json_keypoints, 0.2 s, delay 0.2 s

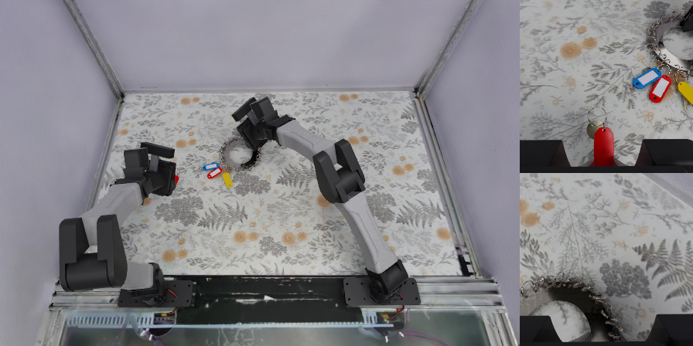R 505 48 13, 44 53 -73, 76 -64 0, 30. L 317 302 55, 63 -22 -75, -31 -95 2, 19. Camera -171 6 974, 50 1 -87, -1 -100 -2
{"right": {"points": [452.5, -15.0, 100.3, 486.3, 64.2, 13.2, 524.1, 32.3, 12.9]}, "left": {"points": [241.6, 328.6, 144.3, 310.7, 283.6, 55.0, 322.7, 320.4, 54.2]}}

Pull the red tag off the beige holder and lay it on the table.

{"right": {"points": [449.4, -16.9, 104.0, 495.0, 52.8, 17.0, 510.2, 39.9, 17.0]}, "left": {"points": [286.5, 369.5, 135.1, 363.8, 337.0, 48.7, 369.2, 356.2, 48.6]}}
